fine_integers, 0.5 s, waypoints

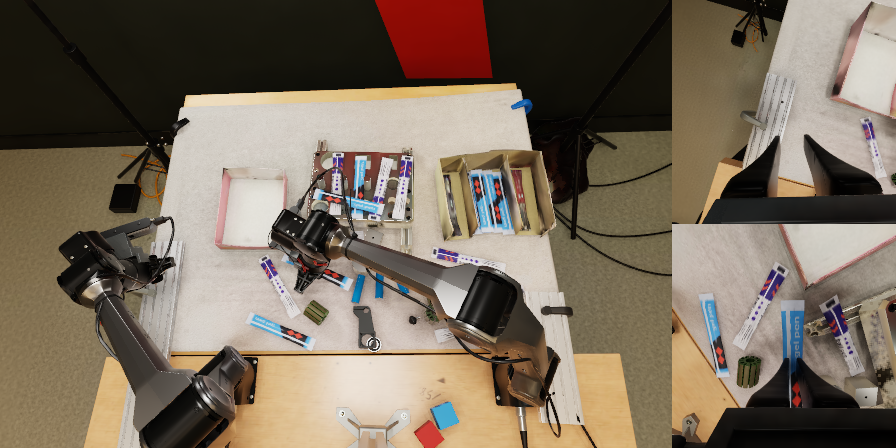R 220 119 83, 6 14 -99, 90 -43 -1, 8. L 196 445 151, 30 9 -95, 31 -95 1, 28. Camera -38 -1 955, 38 8 -92, 0 -100 -8
21998,11877,8258,-25805,-16196,-2005,844,19571,44549,15142,-30211,-4889,-4926,2800

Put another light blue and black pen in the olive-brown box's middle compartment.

29037,-4574,12390,-28977,-10317,-2257,0,19554,44534,15124,-30215,-4892,-4916,2854
